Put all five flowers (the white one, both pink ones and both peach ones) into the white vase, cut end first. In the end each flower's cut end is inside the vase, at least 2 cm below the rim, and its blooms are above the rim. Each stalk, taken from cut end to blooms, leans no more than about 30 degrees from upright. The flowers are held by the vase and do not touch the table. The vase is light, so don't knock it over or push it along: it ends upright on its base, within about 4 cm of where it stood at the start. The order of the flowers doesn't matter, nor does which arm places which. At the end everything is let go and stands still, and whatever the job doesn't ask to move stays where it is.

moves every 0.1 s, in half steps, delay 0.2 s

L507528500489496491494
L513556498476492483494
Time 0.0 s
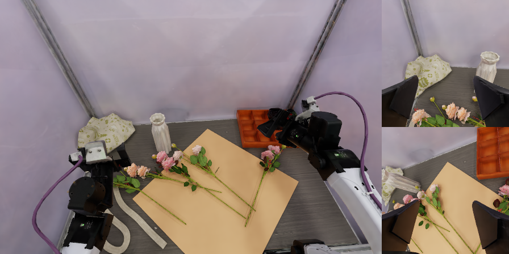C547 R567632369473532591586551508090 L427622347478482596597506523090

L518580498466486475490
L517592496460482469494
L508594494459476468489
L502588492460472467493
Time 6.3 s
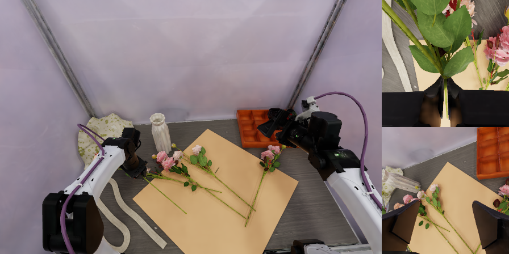C547 R567632369473532591586551508090 L443679352488596526563487577005

L521360570550534519496
L520354569552534520496
L520348571553534522496
L519342570556532522496
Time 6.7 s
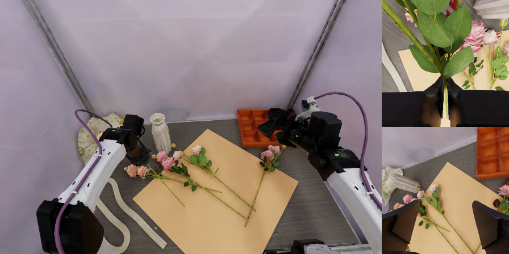C547 R567632369473532591586551508090 L447663361488588545575478563005

L517334571559532523496
L517332571561532522496
L511368558548524518496
L511366558550522517496
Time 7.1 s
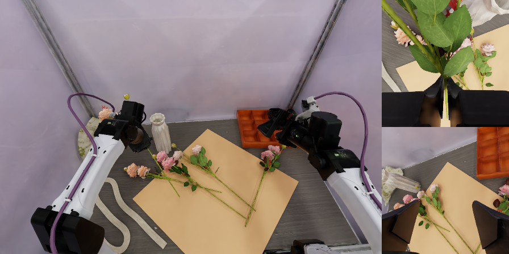C547 R567632369473532591586551508090 L450645369490577563585474546005

L513360559551524518496
L517342568558528521496
L516368559550522517496
L517370561550522517496
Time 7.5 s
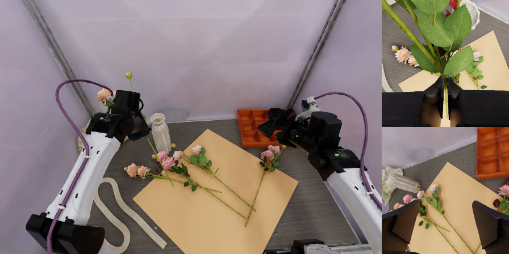C547 R567632369473532591586551508090 L451630374493564576591473532005

L517372561548522518496
L520352569555526520496
L525338572562530520496
L526338570565532521496
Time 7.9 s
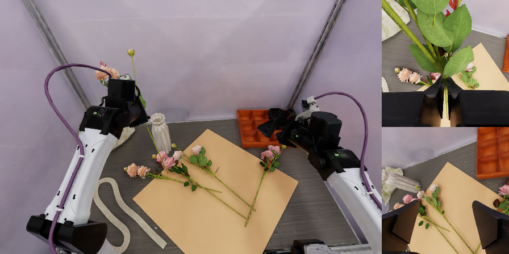C547 R567632369473532591586551508090 L452616381495551586595476520005

L526346570565532521496
L524352574566530523496
L523360576566530523496
L520364579569528523496
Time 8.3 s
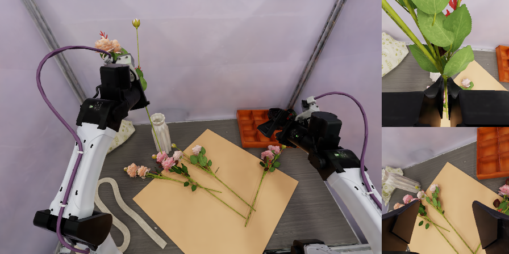C547 R567632369473532591586551508090 L454602388502534594598482505005

L517374571567526520496
L517382564563522518496
L517390546557520512496
L514398534550516509496
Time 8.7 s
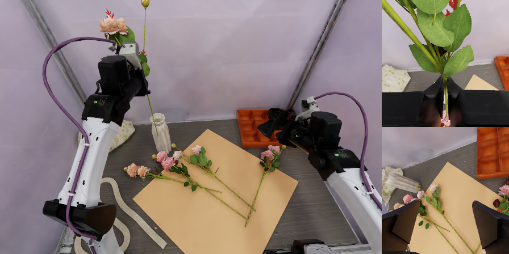C547 R567632369473532591586551508090 L456593400511515598599493490005

L512406521543512507496
L509410513539510505496
L509418506534508504496
L507422503531506503496
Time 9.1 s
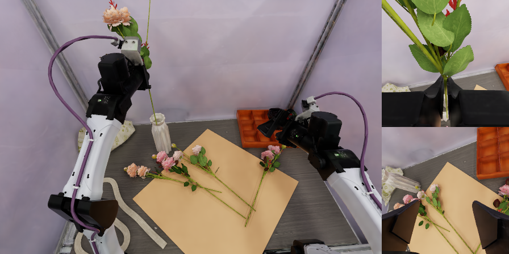C547 R567633369473532591586551508090 L457590404515507599599498485005

L506426501528506502496
L504430499527504501496
L504432499527504501496
L504436499526504499496
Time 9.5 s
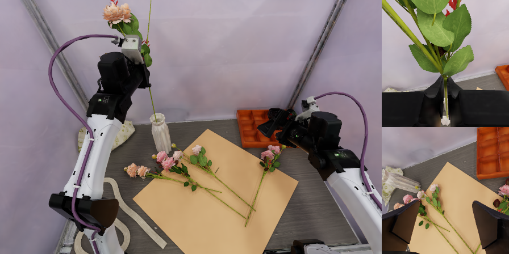C547 R567633369473532591586551508090 L457588405516504599599500484005

L504440499524504500496
L503450498519502499496
L501462497514502500496
L500478500509500499496
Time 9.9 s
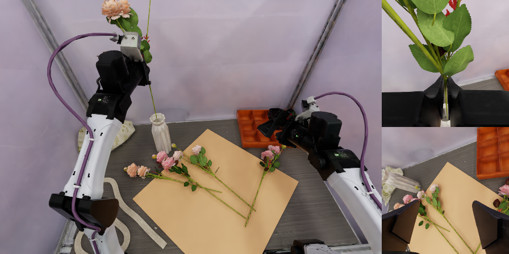C547 R567633369473532591586551508090 L458583405518496598598501482005

hold
L498508501
L498512501
L498514501
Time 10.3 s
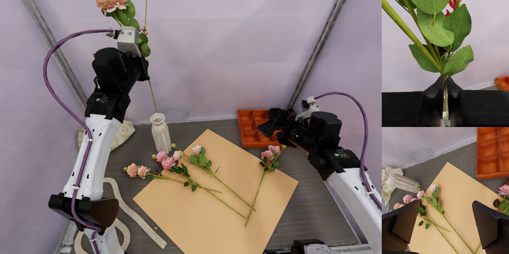C547 R567633369473532591586551508090 L458578404518491598598502482005

L498514501
L500512500
L500508500
L499504498
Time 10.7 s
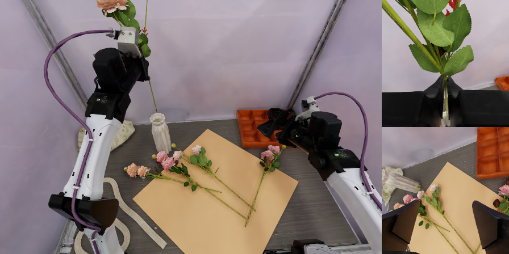C547 R567633369473532591586551508090 L458579405518492598598502482005

L499504498
L499504498
hold
hold
hold
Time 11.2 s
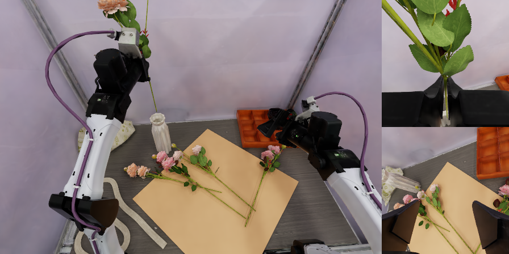C547 R567633369473532591586551508090 L458580405518492598598502482005

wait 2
L499524498
L500548500
L498566501
L498548501509500499496
L497526502518500498496
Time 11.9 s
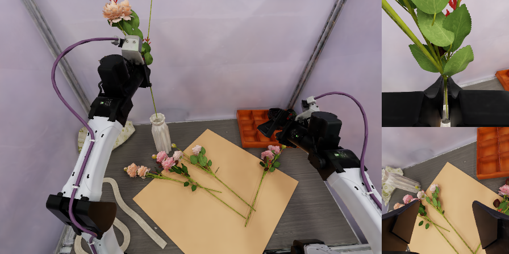C547 R567633369473532591586551508090 L458593405518501598598502482005

L496516501522500497496
L498516501522500497496
L499520503521500498496
L503522508517500500496
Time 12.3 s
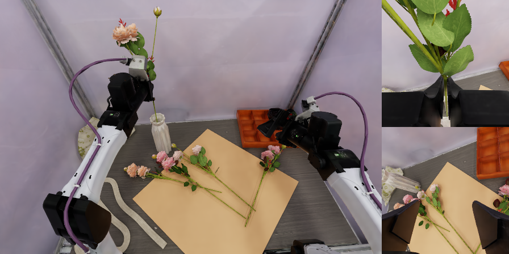C547 R567633369473532591586551508090 L458606406518502598598502482005

L505524511516500501496
L509524513513500505496
L513528515510500508496
L514538517507500510496
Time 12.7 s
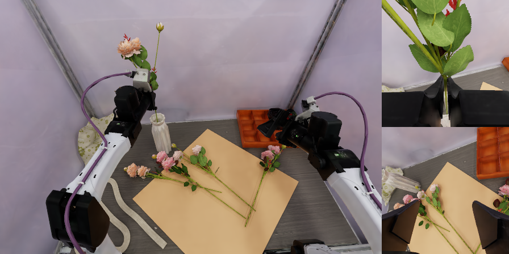C547 R567633369473532591586551508090 L458615407518503598598502482005

L514550520504500509496
L512568521502500511496
L513582523501500509496
L511584519501498509496
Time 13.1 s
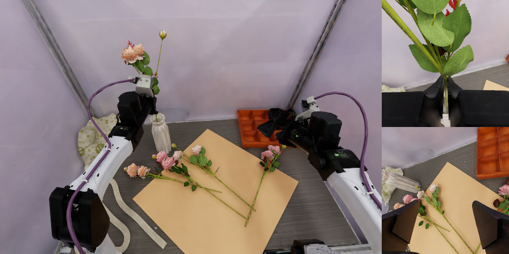C547 R567633369473532591586551508090 L458623408518503598598505482005

L510578518503498508496
L508566516506498505496
L506558515508498504496
L503556515508498504496
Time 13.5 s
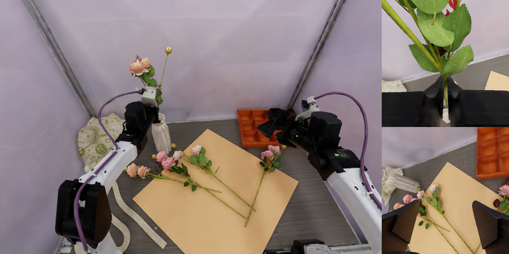C547 R567633369473532591586551508090 L459636409518508598598508481005

L503556515508498504496
L503538512508498504496
L503518512508498502496
L503502512508498502496
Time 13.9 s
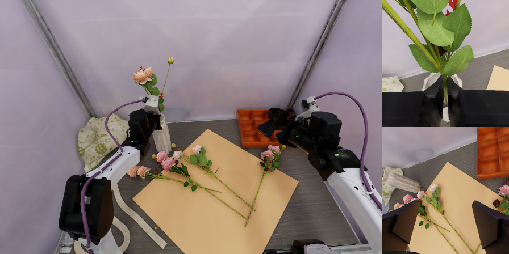C547 R567633369473532591586551508090 L459647410518509598598509481005

L502504511507498503496
L502506511
L504508509
L503510508503498501516
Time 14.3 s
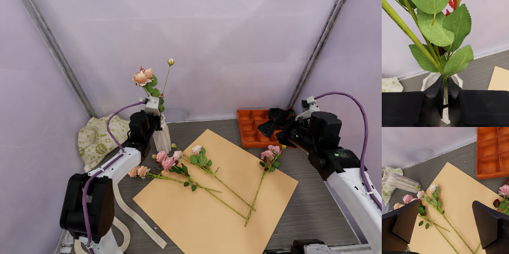C547 R567633369473532591586551508090 L459646410518507598598509482005

L503506505501500502516
L503500501500500500514
L504500499
L500496471
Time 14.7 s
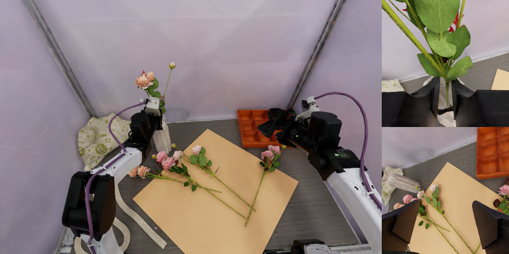C547 R567633369473532591586551508090 L458646411517505598598510483019

L495494443
L495498419492498498500
L499502406485496496500
L518516420479492490500
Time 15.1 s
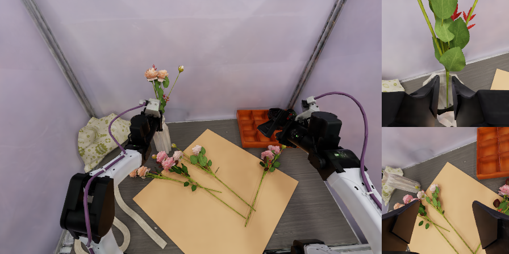C547 R567633369473532591586551508090 L458646406517503598598510483020

L533532431472488483500
L547550444464484479505
L548566450457480476505
L542568452456476474506
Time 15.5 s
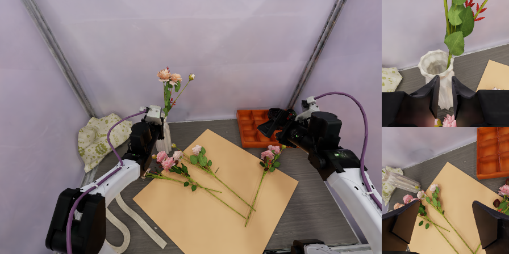C547 R567633369473532591586551508090 L464649396515511598599505484020

L539564454456474474500
L537560455458472473500
L539556459459472472500
L538560457458470473500
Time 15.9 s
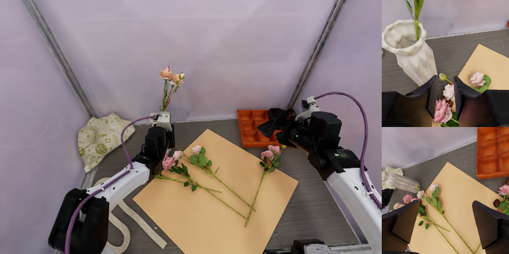C547 R567633369473532591586551508090 L473659389509528595599493492026

L538568452456470474500
L535568449457470476506
L533568446458470478506
L530566445458470478507
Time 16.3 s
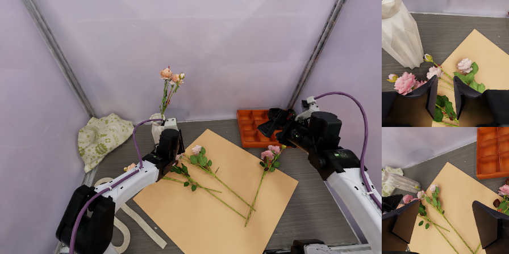C547 R567633369473532591586551508090 L481669384505544590598482504027

L529564444458470478500
L528562442459468479500
L528560438459468479500
L528560435458468481505
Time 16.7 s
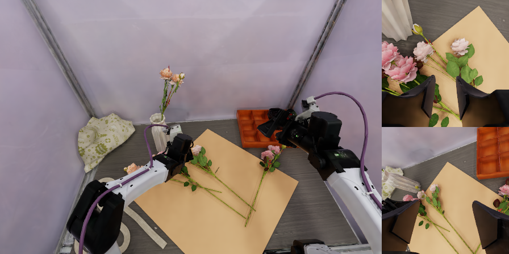C547 R567633369473532591586551508090 L488679376502559580595474518034

L526560431458466481505
L523558431455466480500
L524558428452466479500
L515538444463474484500
